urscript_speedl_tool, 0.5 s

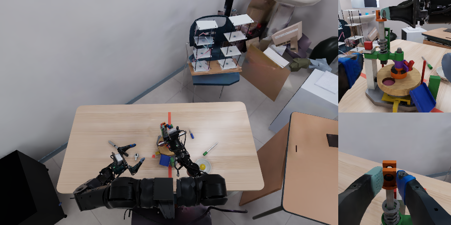R -42 969 501, -43 5 90, 90 1 43, 16. L -178 1002 370, 81 -19 55, 56 -1 -83, 83. Camera 1224, -2 86 52, 100 2 0

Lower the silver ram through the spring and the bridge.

speedl(in_tool([-0.003, -0.001, -0.003, 0.00, 0.01, 0.00]), a=5) # right
rq_move(255) # right
speedl(in_tool([0.000, 0.000, 0.000, 0.00, 0.00, 0.00]), a=5) # left
rq_move(26) # left
